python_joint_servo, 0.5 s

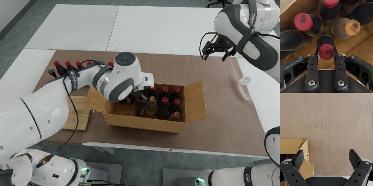R joints 3 -2 3 -95 -1 94 9, 550 -347 332, 0 -1 -100, -4 -100 1, 88. L joints -15 -15 -32 -129 -9 126 2, 369 37 199, 12 -10 -99, -65 -76 0, 31. Camera -7 -3 871, 52 5 -85, 7 -100 -1
right.servo_j([0.045, -0.032, 0.055, -1.658, -0.012, 1.641, 0.159])
right.gripper.move(0.088)
left.servo_j([-0.265, -0.267, -0.560, -2.254, -0.166, 2.194, 0.032])
left.gripper.move(0.031)

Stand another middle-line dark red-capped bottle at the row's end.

left.servo_j([-0.269, -0.356, -0.503, -2.032, -0.184, 1.901, 0.058])
left.gripper.move(0.000)
